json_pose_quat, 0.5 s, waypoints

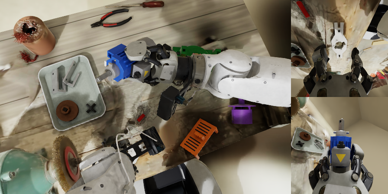R 518 76 261, 36 93 7, 45 -24 86, 65. L 305 149 54, 4 -13 -99, -98 -18 -1, 75. Camera 344 107 703, 19 -11 -98, -31 -95 4
{"right": {"position": [0.518, 0.076, 0.261], "rotation": [0.059, -0.298, -0.614, -0.729], "gripper": 0.065}, "left": {"position": [0.305, 0.149, 0.054], "rotation": [0.040, 0.766, -0.640, 0.057], "gripper": 0.075}}

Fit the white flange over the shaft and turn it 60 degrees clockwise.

{"right": {"position": [0.518, 0.075, 0.262], "rotation": [0.060, -0.298, -0.614, -0.728], "gripper": 0.024}, "left": {"position": [0.305, 0.156, 0.016], "rotation": [0.040, 0.766, -0.640, 0.047], "gripper": 0.076}}
